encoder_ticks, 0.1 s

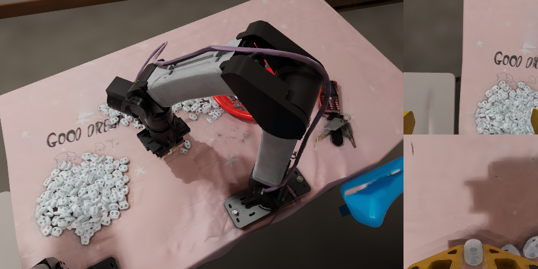R joints 38 95 54 -52 0 27, 203 -70 22, -3 -2 -100, 19 -98 2, 12. L joints 12 78 99 -83 6 11, 282 272 305, 49 0 -87, 0 -100 0, 94. Camera -120 0 699, 42 -21 -88, -44 -90 0
2481,3128,2668,1460,2048,2357,12,2187,2936,3180,1106,2119,2168,94

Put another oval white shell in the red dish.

2481,3109,2687,1437,2050,2356,6,2187,2936,3180,1106,2119,2168,94
